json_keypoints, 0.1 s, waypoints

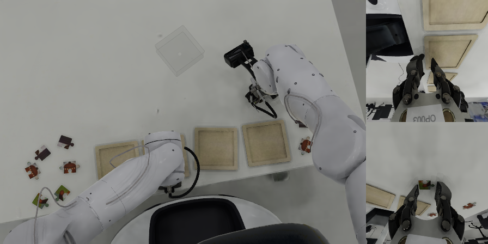R 509 -211 13, 7 5 -100, 40 -92 -1, 42. L 340 58 26, 0 0 -100, 100 -4 0, 15. Camera 131 59 1392, 24 -4 -97, -18 -98 0
{"right": {"points": [499.7, -216.8, 132.2, 496.3, -182.7, 13.1, 520.9, -239.6, 12.3]}, "left": {"points": [339.9, 58.5, 146.0, 357.1, 57.7, 26.0, 322.2, 59.0, 26.0]}}

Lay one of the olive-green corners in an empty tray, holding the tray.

{"right": {"points": [498.5, -215.6, 131.5, 494.8, -181.6, 12.5, 519.6, -237.8, 11.5]}, "left": {"points": [338.7, 58.2, 145.6, 357.1, 57.5, 25.6, 320.9, 58.9, 25.5]}}
